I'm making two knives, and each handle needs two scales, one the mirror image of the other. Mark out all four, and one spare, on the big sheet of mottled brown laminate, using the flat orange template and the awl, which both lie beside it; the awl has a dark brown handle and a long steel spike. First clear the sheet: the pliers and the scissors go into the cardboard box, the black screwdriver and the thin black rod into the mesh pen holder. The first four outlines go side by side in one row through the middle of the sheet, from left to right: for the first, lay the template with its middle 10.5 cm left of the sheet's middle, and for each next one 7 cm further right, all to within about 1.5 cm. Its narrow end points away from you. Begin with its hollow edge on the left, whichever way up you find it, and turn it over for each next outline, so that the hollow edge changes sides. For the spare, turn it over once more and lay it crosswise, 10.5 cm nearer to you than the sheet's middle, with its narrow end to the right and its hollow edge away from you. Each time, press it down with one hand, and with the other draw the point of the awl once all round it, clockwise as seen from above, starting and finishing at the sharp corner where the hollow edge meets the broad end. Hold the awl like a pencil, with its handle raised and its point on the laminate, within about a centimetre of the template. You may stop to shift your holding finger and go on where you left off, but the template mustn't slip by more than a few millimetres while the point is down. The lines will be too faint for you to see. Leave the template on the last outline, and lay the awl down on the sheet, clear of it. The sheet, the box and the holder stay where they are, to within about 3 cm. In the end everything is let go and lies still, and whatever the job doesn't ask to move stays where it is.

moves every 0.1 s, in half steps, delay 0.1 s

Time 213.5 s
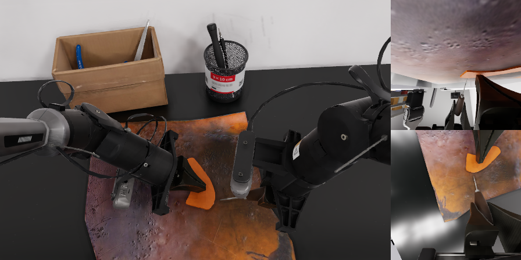C552 R525628316474595517520488597022 L501641326571570499507494600000

R497498477504504499490 L479566487494500515500
R495498475 L479566487494498515500
R497498479502504498490 L479566487492498515500
R492498481502504498490 L479566487494498515500
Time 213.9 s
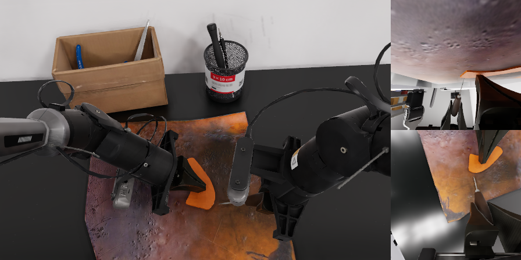C552 R524628313475595518522487597022 L501641326571570499507494600000

R488498480502506500490 L479566487494498515500
R490498485 L479566487494500515500
R490496485 L479566487494498515500
R488496482502504500490 L479566487494498515500
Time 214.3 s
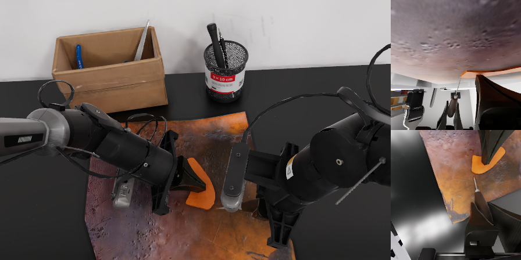C552 R523628311476595518524488596022 L501641326571570499507494600000

R484500484 L479566487494498515500
R481502487502506498490 L479566487494498515500
R481502491 L479566487494498515500
R481504493500504498490 L479566487494498515500
